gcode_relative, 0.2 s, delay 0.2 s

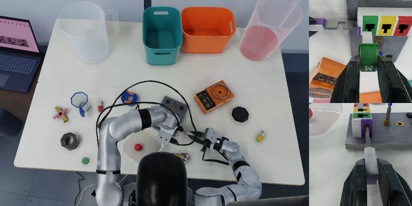R 276 -134 31, 37 89 -26, 92 -39 0, 12. L 300 -47 107, 31 -13 -94, 38 92 0, 17. Camera -16 21 990, 41 1 -91, 5 -100 1

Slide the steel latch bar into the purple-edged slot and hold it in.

T1 G91 G1 X4.5 Y11.0 Z0.0 A0.0 B0.0 C0.0 S0.0
T2 G91 G1 X0.0 Y0.0 Z0.0 A0.0 B0.0 C0.0 S0.2
